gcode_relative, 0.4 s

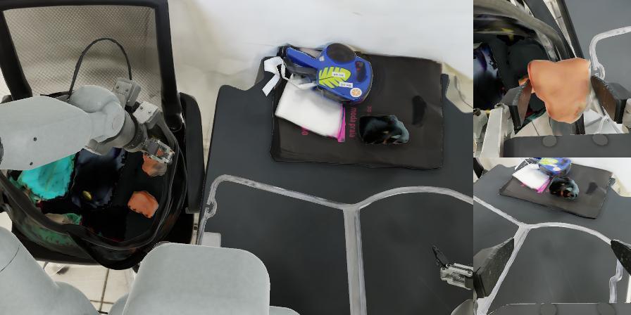R 299 -437 223, 73 33 -60, 41 -91 -1, 100. L 430 178 160, 15 -21 -97, -33 -93 16, 65. Camera -70 -55 1390, 39 5 -92, 12 -99 0

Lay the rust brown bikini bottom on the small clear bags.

T2 G91 G1 X33.6 Y-47.1 Z-2.6 A-1.5 B-0.9 C0.3 S24.0
